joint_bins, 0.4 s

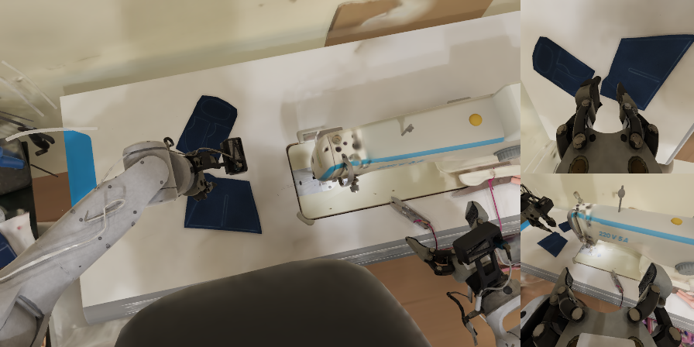R joints -144 -83 129 -132 -65 -39 1, 247 -344 211, 91 27 -30, 29 -96 3, 121. L joints 30 -65 -13 -77 53 -33 -47, 446 44 54, 16 -34 -93, -99 -3 -16, 26. Camera 181 -13 1035, 25 -5 -97, -21 -98 0

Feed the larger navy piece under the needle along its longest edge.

128 128 128 128 128 128 128 255 107 118 149 153 195 73 213 57
